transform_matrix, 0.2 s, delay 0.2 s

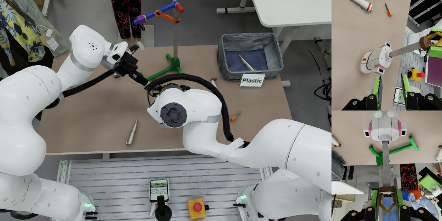R 382 -39 264, 69 -2 -73, 2 100 -1, 30. L 420 44 218, -29 -74 -60, -69 -27 67, 35. Camera -140 -8 1093, 45 -1 -89, -4 -100 -1
right matrix: -0.726 0.022 0.687 0.382 0.012 1.000 -0.020 -0.039 -0.688 -0.006 -0.726 0.264; gripper: 0.030
left matrix: 0.659 -0.693 -0.292 0.420 -0.612 -0.268 -0.744 0.044 0.437 0.669 -0.601 0.218; gripper: 0.035

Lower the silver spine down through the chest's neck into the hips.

right matrix: -0.723 0.021 0.690 0.382 0.013 1.000 -0.017 -0.039 -0.690 -0.003 -0.724 0.254; gripper: 0.000
left matrix: 0.659 -0.693 -0.292 0.420 -0.612 -0.268 -0.744 0.045 0.438 0.669 -0.601 0.218; gripper: 0.034
